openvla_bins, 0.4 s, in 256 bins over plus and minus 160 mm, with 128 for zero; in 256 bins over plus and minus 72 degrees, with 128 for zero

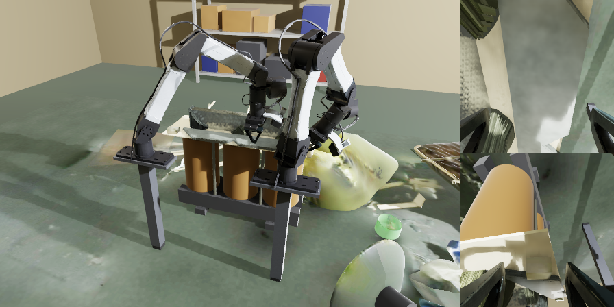R 284 -24 1143, -41 65 64, -53 40 -75, 58. L 104 -80 1202, 4 79 62, -28 60 -75, 97. Camera 986, 0 -87 -49

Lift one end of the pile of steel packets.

128 128 128 128 128 128 154 128 140 137 128 128 129 255
